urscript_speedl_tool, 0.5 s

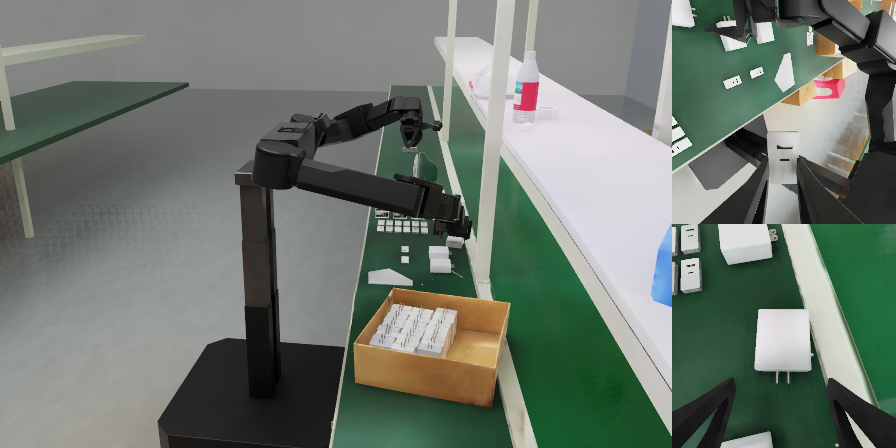R 394 756 1953, 20 75 63, 95 1 -31, 72. L 251 486 2097, -16 65 -74, -25 -75 -61, 21. Base. Camera 807, 0 34 94, 100 0 0

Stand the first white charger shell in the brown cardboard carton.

speedl(in_tool([-0.003, 0.005, 0.000, -0.01, 0.00, 0.00]), a=5) # right
rq_move(71) # right
speedl(in_tool([-0.002, 0.007, -0.006, -0.02, 0.00, 0.01]), a=5) # left
rq_move(217) # left
set_base([0.000, 0.000, 0.000])
